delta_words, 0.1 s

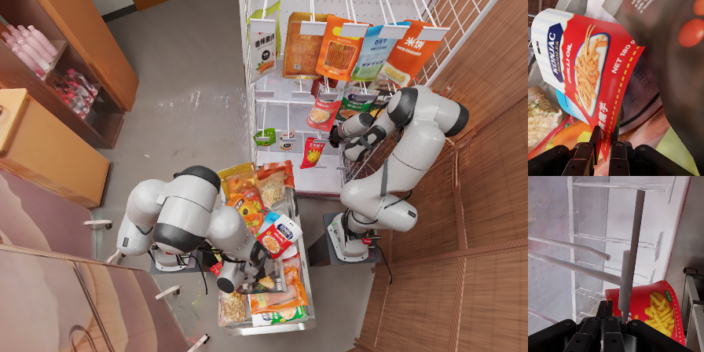R 376 1170 772, -20 93 31, 3 32 -95, 2. L -30 1222 200, 29 79 53, -39 61 -69, 14. Camera 1275, 1 91 42, 100 -1 0

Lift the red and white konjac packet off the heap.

R right 1 up 12 near 9 tipright 1 close 1 L right 0 tipaway 0 close 14
